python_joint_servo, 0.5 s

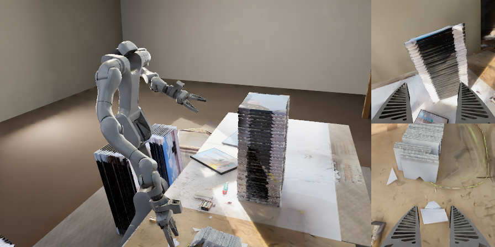R joints -73 -37 -12 -56 12 -44 30, 470 -473 27, 31 6 -95, 18 -98 0, 77. L joints 168 44 -23 -167 -25 19 34, 364 254 485, 94 -1 -35, -12 -95 -29, 119. Camera 967 -1663 1095, -32 88 -34, 94 35 0
right.servo_j([-1.271, -0.649, -0.211, -0.976, 0.204, -0.768, 0.517])
right.gripper.move(0.077)
left.servo_j([2.930, 0.776, -0.407, -2.907, -0.443, 0.339, 0.593])
left.gripper.move(0.119)

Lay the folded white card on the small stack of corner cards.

right.servo_j([-1.229, -0.632, -0.244, -0.885, 0.184, -0.707, 0.536])
right.gripper.move(0.073)
